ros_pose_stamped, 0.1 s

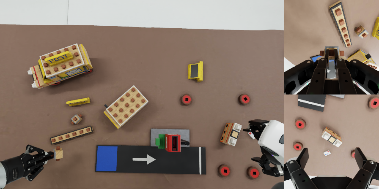R 385 -343 291, 1 0 -100, 98 20 1, 87. L 323 356 122, 18 -49 -85, 96 -10 26, 13. Camera 450 10 878, 15 -2 -99, 0 -100 2
right_pose: {position: {x: 0.3854, y: -0.3430, z: 0.2908}, orientation: {x: 0.634, y: 0.773, z: 0.003, w: 0.002}}
right_gripper: {position: 0.0870}
left_pose: {position: {x: 0.3226, y: 0.3563, z: 0.1217}, orientation: {x: 0.735, y: 0.622, z: -0.091, w: 0.255}}
left_gripper: {position: 0.0130}

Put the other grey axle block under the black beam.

right_pose: {position: {x: 0.3853, y: -0.3432, z: 0.2908}, orientation: {x: 0.634, y: 0.773, z: 0.003, w: 0.001}}
right_gripper: {position: 0.0876}
left_pose: {position: {x: 0.3312, y: 0.3469, z: 0.1238}, orientation: {x: 0.776, y: 0.604, z: -0.002, w: 0.181}}
left_gripper: {position: 0.0001}
